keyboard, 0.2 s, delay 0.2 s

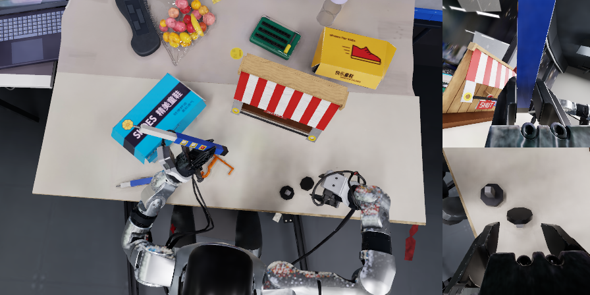R 289 864 57, -53 81 25, 44 0 90, 57. L -20 697 141, 72 -49 49, 27 -45 -85, 18. Camera 919, 1 98 19, 100 -1 0

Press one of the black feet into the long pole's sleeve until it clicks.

R> a4 f8 w1 L> x15
